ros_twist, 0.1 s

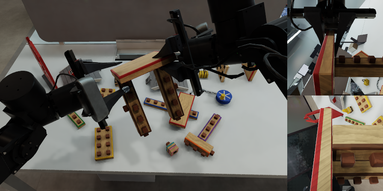R 356 -15 394, 45 71 -54, -46 -32 -82, 16. L 316 65 386, 45 -89 9, -47 -32 -82, 54. Camera -1 -1 701, 64 4 -77, 2 -100 -3

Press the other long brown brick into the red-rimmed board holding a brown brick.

right_twist: {linear: {x: 0.000, y: 0.000, z: 0.000}, angular: {x: 0.00, y: 0.00, z: 0.00}}
right_gripper: {position: 0.000}
left_twist: {linear: {x: 0.000, y: 0.000, z: 0.000}, angular: {x: 0.00, y: 0.00, z: 0.00}}
left_gripper: {position: 0.054}
